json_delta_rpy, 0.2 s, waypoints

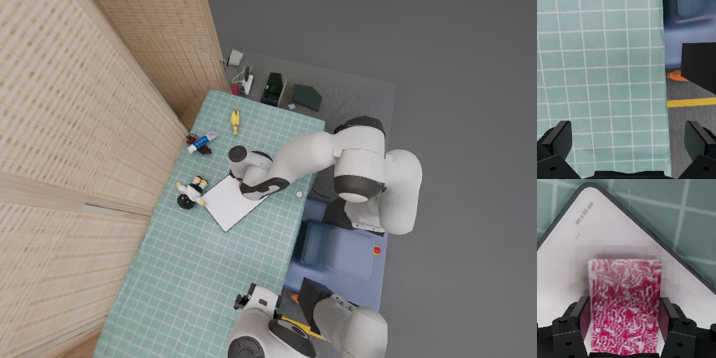R 583 -181 34, 1 3 -100, -98 -20 -2, 51. L 322 247 296, -3 -1 -100, -100 2 3, 85. Camera 368 44 1076, 10 -25 -96, -93 -36 0

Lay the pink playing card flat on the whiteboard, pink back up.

{"right": {"position": {"x": 8.9, "y": 19.7, "z": -0.8}, "rotation": {"roll": -1.4, "pitch": 1.1, "yaw": -0.9}, "grip": 0.48}}
